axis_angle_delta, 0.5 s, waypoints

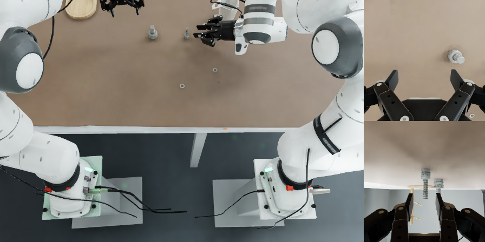R 543 -77 62, 32 84 -43, -94 35 -2, 38. L 551 199 143, 7 -1 -100, 10 -99 2, 87. Camera -219 6 985, 37 -2 -93, 0 -100 2

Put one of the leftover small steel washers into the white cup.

right position: -2.2 -1.4 2.8; rotation: -0.47 -0.32 0.82 16.1
left position: -1.7 6.6 2.1; rotation: 0.16 0.93 -0.33 4.1; gripper: 8.8
